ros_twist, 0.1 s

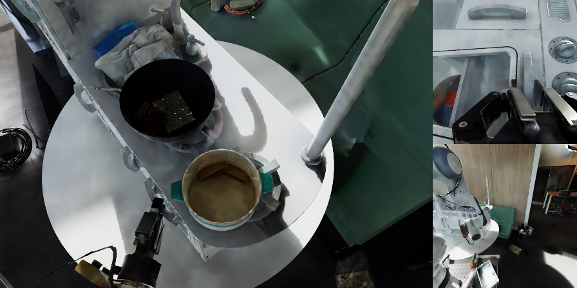R 556 54 111, 86 49 -10, 9 5 99, 31. Camera 487 -178 805, 34 30 -89, 64 -77 -1

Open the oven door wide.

twist: {linear: {x: -0.008, y: 0.010, z: 0.017}, angular: {x: 0.00, y: 0.00, z: 0.00}}
gripper: {position: 0.000}
